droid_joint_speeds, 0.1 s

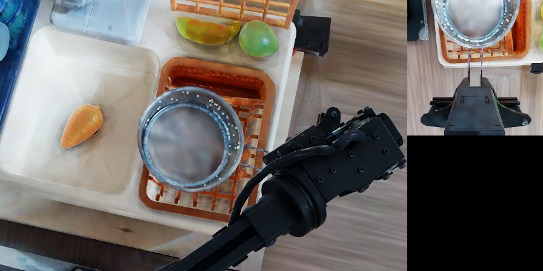R joints -45 -3 18 7 80 -132, 198 -175 47, 4 18 -98, 100 -8 3, 21. Camera 66 -105 662, 24 4 -97, 18 -98 0

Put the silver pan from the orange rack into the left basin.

[-0.01, -0.02, 0.03, 0.01, -0.04, -0.15, 1.00]
